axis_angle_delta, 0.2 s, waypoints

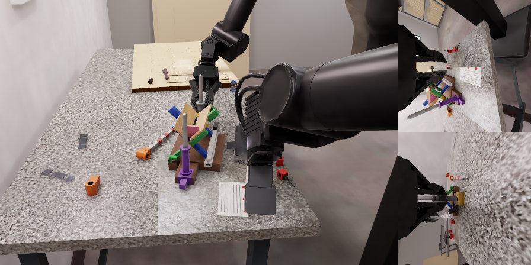R 402 -143 73, -3 86 -50, -100 -3 1, 17. L 240 144 102, 6 -71 -71, 100 9 0, 25. Camera 242 755 499, 16 -86 -48, -98 -18 0

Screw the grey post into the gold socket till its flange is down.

right position: 0.0 0.0 0.0; gripper: 4.0
left position: 0.0 0.0 0.0; rotation: 0.95 -0.30 0.06 0.1; gripper: 2.6
